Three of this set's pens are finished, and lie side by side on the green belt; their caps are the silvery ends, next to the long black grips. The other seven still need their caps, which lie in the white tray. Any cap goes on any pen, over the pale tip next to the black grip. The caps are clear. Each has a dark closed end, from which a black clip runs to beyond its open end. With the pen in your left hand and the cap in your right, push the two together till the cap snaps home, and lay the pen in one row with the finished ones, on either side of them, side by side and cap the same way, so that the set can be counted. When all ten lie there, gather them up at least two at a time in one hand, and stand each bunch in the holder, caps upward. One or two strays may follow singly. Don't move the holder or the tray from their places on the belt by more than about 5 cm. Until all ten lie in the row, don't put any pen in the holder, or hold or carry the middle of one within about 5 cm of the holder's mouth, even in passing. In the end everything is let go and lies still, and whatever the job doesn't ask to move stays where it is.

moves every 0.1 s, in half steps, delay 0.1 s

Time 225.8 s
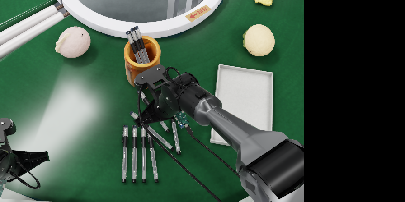C563 R506707347484596523416499446023 L424698306488597523405495471009

hold
hold
hold
hold
hold
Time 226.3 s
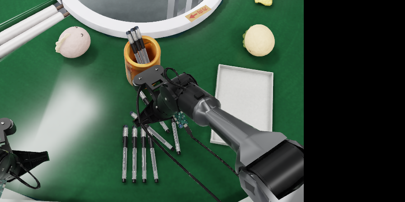C563 R506707347484596523416499445023 L424698306488597523405495471009

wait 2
R500510500
R499518502
R499518502
R499520502
R499522502
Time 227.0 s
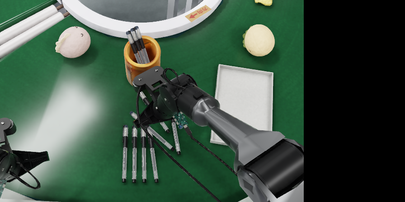C563 R506708347484596523416499445023 L424698306488597523405495471009

R500522500
R501522498
R503524497
R501520498
R500518497
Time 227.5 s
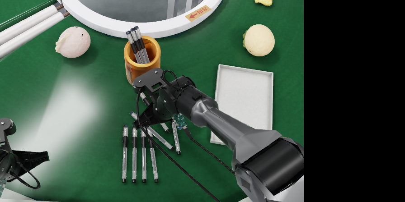C563 R506711347484596523416499445023 L424698306488597523405495471009

R501514496
R501510496
R503510497500500500495
R503510497500500500495
R503508497500500500492
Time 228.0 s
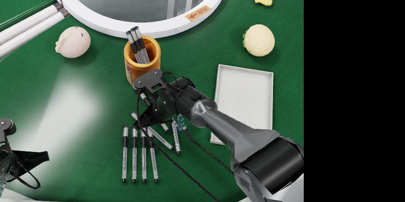C563 R506712347484596523416499445021 L424698306488597523405495471009

R501506498500500500492
R500504500500500500493
R500502500500500500494
R500502500500500500495
R501502498500500500495
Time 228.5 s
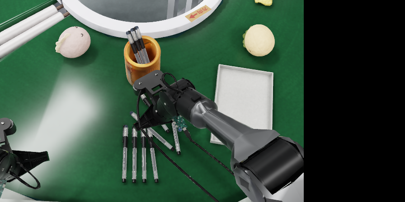C563 R506713347484596523416499445009 L424698306488597523405495471009

R500502500500500500495
R501502498500500500495
R501500498500500500506
hold
hold
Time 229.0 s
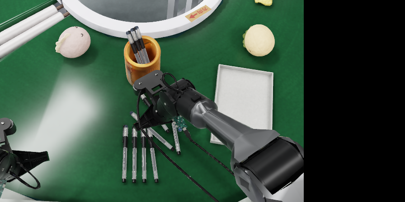C563 R506713347484596523416499445009 L424698306488597523405495471009

hold
R507488492
R512474486
R521462479499510502500
R529448475499520502500
R536448473499532502500
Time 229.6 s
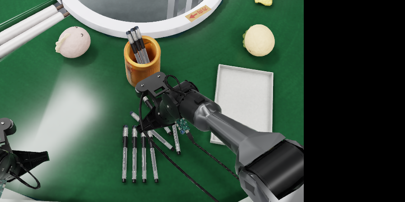C563 R508710344484596523416499446009 L424698306488597523405495471009

R541458474499540502500
R542470476499544502500
R541480477499544502500
R544492477498542499500
R546500474498542499500
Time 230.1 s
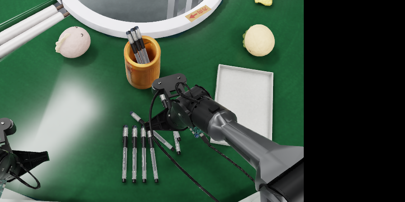C563 R516704339490596527404498471009 L424698306488597523405495471009

R538512478498528499500
R527518484500516500500
R515512495
R507512504
R505514507
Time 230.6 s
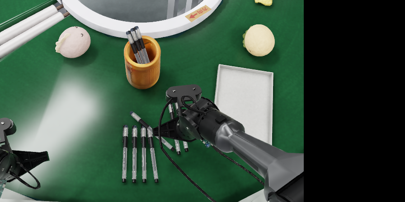C563 R522707334495596526401499486009 L424698306488597523405495471009

R505510507
R505516507
R506520505
R506522505
R506524505
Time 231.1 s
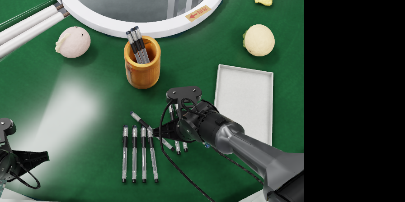C563 R521709334494596528401498486009 L424698306488597523405495471009

R506524505
R506520505
R506516505
R506512505
R506510505
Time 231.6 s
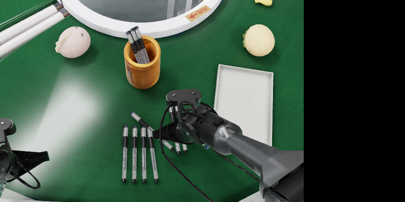C563 R521711334494596528401498486009 L424698306488597523405495471009

R506508505
R506508505
R506508505
R505504504
R503500505
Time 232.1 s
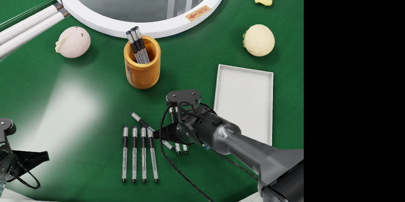C563 R522713334495596528401499486009 L424698306488597523405495471009

R503500503
hold
hold
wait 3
R500500500500500500514
R500500500500500500505
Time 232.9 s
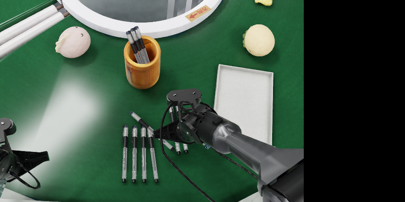C563 R522713335495596528401499487011 L424698306488597523405495471009

hold
hold
hold
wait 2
R499484502
R499470502498500499500
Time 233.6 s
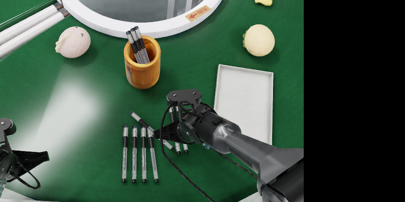C563 R522713335495596527401499487014 L424698306488597523405495471009

R499462504493498499500
R496456507490498499500
R493462508487498499533
R492470509484498500533
R492482509484498500519
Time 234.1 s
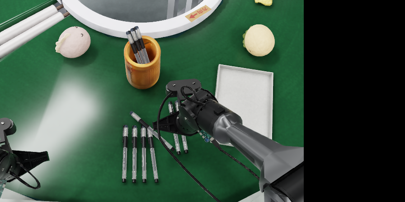C563 R522706337497597523401500487036 L424698306488597523405495471009

R492494509483498498500
R492502509483498498500
R491504511483498498500
R492508509482498500500
R493508508483498498500
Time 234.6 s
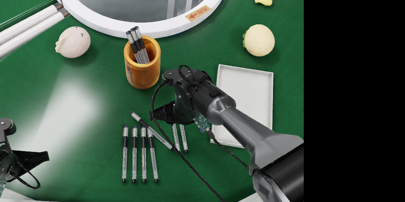C563 R520705341498599513401500487046 L424698306488597523405495471009

R493506502484498500500
R494506500487498499500
R496506499486498501500
R496506499487498499500
R497506497489498501500
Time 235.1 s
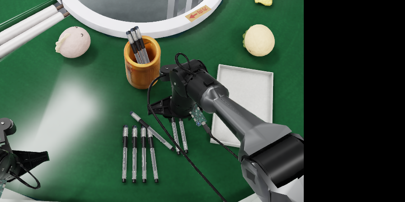C563 R519708344499600505401500487046 L424698306488597523405495471009

R497502495492498501500
R497498492493498502500
R498494490
R496494489
R498494490
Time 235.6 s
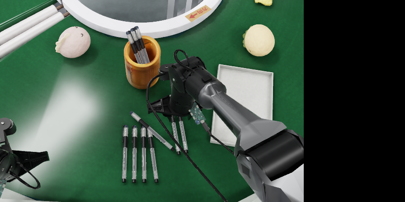C563 R519709345500600502401500487046 L424698306488597523405495471009

R496494489
R497494492
R498494496
R500494497
R498494499
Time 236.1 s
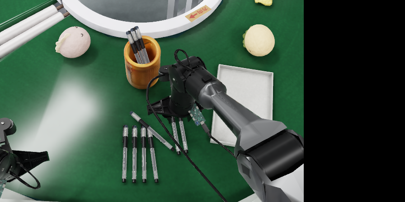C563 R519709343499600500401499486046 L424698306488597523405495471009

R500496500
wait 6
R500510500
R500516500
R500516500
R501522498
R500526500
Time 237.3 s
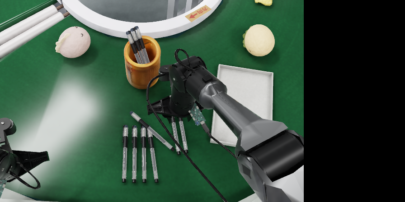C563 R519708343499600500401499486046 L424698306488597523405495471009

R500526500
R500528500
R501530498
R501528498
R501526498
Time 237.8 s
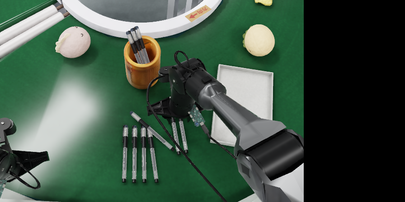C563 R519710344499600501401499486046 L424698306488597523405495471009

R500522497
R500518497
R500518497498500499495
R500518497498500499495
R500518497498500499492
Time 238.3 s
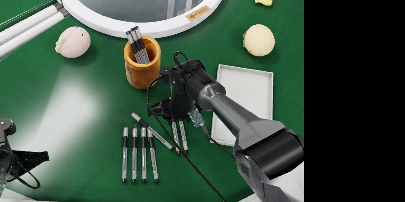C563 R519711344499600501401499486043 L424698306488597523405495471009

R500514497498500499492
R501508498500500500492
R500502500500500500492
R498500499500500500492
R500500500500500500492
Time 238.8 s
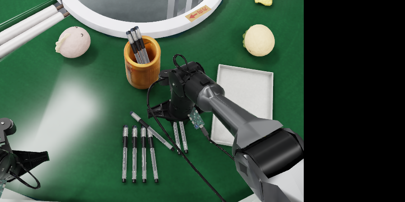C563 R519714343499600500401499486029 L424698306488597523405495471009

R500500500500500500492
R500498500500500500492
R500498500500500500492
R500500500500500500495
R500500500500500500495
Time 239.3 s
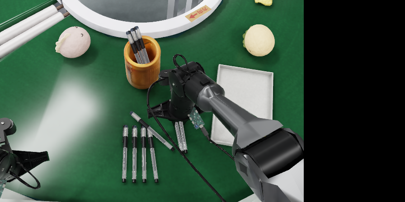C563 R519714343499600500401499486022 L424698306488597523405495471009

R500500500500500500506
hold
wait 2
R497482503506500502500
R495464506513500506500
R491442513522498511500
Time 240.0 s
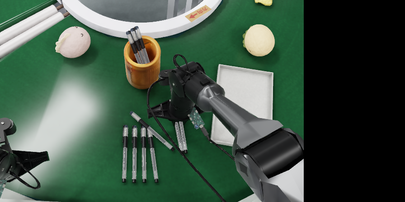C563 R519713343499600501401499486022 L424698306488597523405495471009

R484426521531498516500
R479416530537492519500
R477412533542488518500
R476410537545484518500
R473408537548482518500
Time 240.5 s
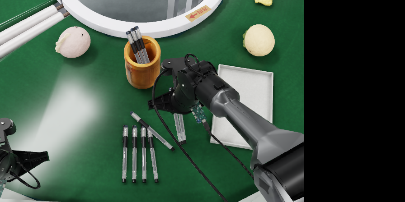C563 R517700347489597520402492482022 L424698306488597523405495471009

R476422537543482514500
R477434533540484511500
R478442531536486510500
R478444531535486509500
R478442534535486509500
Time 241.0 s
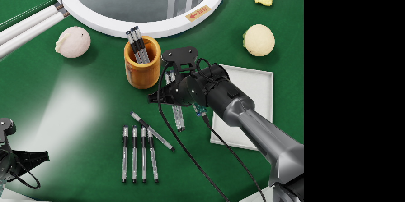C563 R514689351479590539405489472022 L424698306488597523405495471009

R477442536536486507500
R477442536536486507500
R476440537537488509500
R470426543546486511500
R467412551555484513500
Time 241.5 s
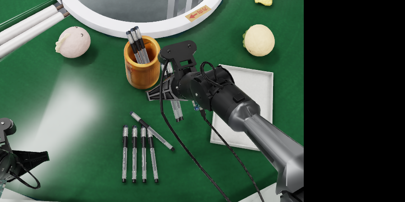C563 R512682355473582550407492463022 L424698306488597523405495471009

R463402555561484516500
R460396558562486517500
R461392557562488520500
R463388555561492524500
R463384552560494526500
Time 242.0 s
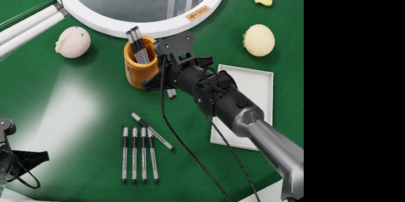C563 R507671363463563568411498454022 L424698306488597523405495471009

R462380549559496530500
R466380545557498531500
R469384542556498530500
R473392537552498529500
R475396534550498528500
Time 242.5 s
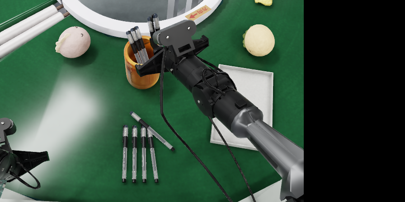C563 R503658371455537581412499452022 L424698306488597523405495471009

R477398530546498527500
R478398526544498525500
R477404523541498523500
R479408521540498521500
R479422521534498519500
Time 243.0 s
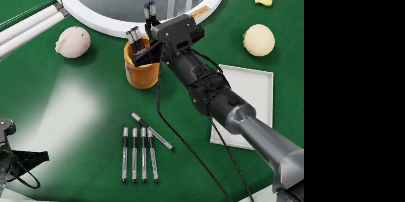C563 R500652376452520586413500451022 L424698306488597523405495471009

R482432521530498518500
R482444521525498514500
R482450521524498513500
R484454518521498513500
R485452514519498511500
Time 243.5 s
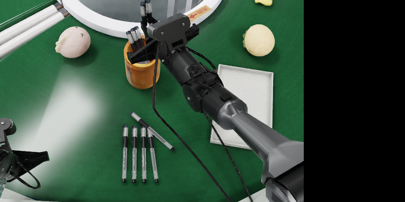C563 R498655380452518586413500451022 L424698306488597523405495471009

R487448512519498511500
R488440511522498511500
R489440509522498511500
R489442509519498511500
R489444509519498511500
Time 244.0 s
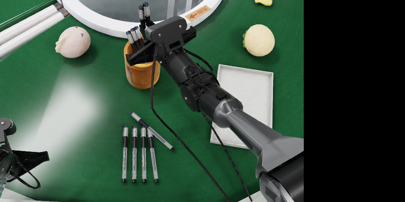C563 R497660381452521585413500451022 L424698306488597523405495471009

R489444509519500511500
R491442508519500511500
R491436508521498510500
R491430508522498511500
R491428508522498514500
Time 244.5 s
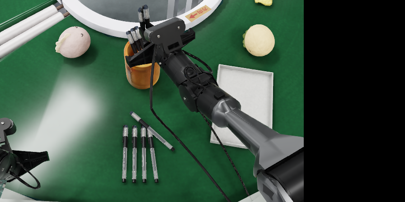C563 R497662381452523585413499451022 L424698306488597523405495471009

R492428506524498513500
R492430506524500513500
R493436505521500513500
R495450503516500509500
R497466500510500506500
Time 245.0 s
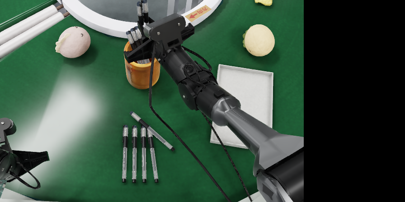C563 R496657382451516586413500451022 L424698306488597523405495471009

R498480499506500502500
R500488497
R500492497
R501494498
hold
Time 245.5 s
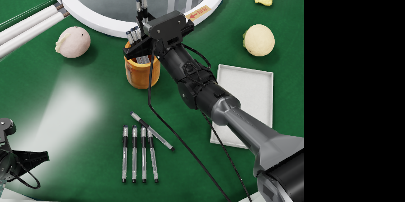C563 R495654382451512586413500451022 L424698306488597523405495471009

hold
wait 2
R500512500502500501500
R500524500
R501544498503500503500
R501570498503500503500
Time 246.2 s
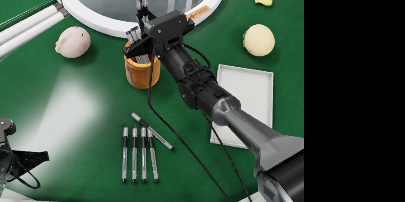C563 R495652382451509587413500451022 L424698306488597523405495471009

R500590500
R500598500
R499594502494498498500
R497586500494498498500
R499566502494500498500
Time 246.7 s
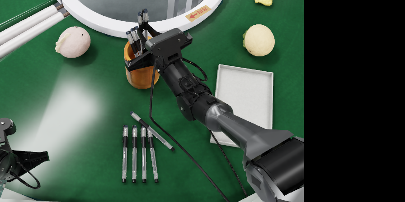C563 R495665382451506587413500451022 L424698306488597523405495471009

R497560500493500496500
R497556500493500496500
R498554499493500496500
R498552499491500498500
R500546500491500498500
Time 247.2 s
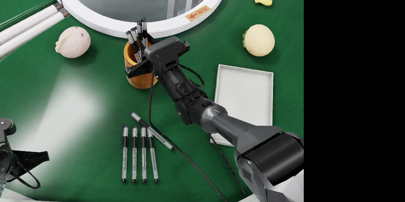C563 R495673383451508587413500451022 L424698306488597523405495471009

R500548500491500498500
R500548500491500495500
R500546500491500495500
R500544500491500495500
R500542500491500498500
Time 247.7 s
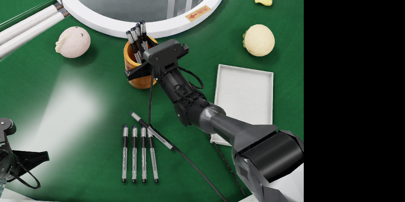C563 R495676383451510587413500451022 L424698306488597523405495471009

R500538500491500498500
R500530500493500496500
R500524500494500498500
R500522500
R500524500
R500522500
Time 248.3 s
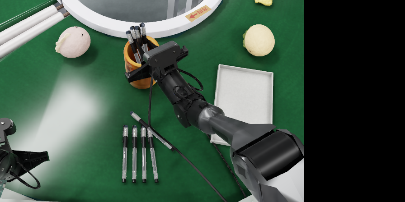C563 R495679383451512586413500451022 L424698306488597523405495471009

R500520500
R500512500
R500504500
hold
hold
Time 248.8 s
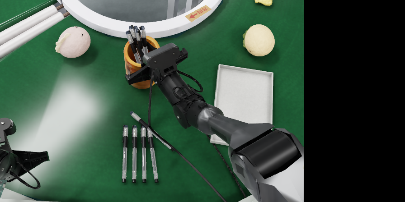C563 R495682383451514586413500451022 L424698306488597523405495471009

hold
R500498500500500500514
R500498500500500500512
R500498500500500500507
hold
hold
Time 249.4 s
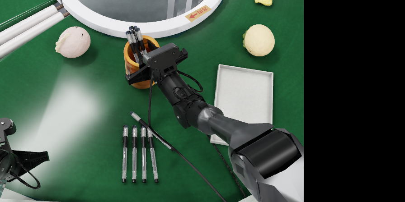C563 R495682383451515586413500451033 L424698306488597523405495471009

hold
R505482491
R509466484502500501500
R516446469503500503500
R523436459
R529444448
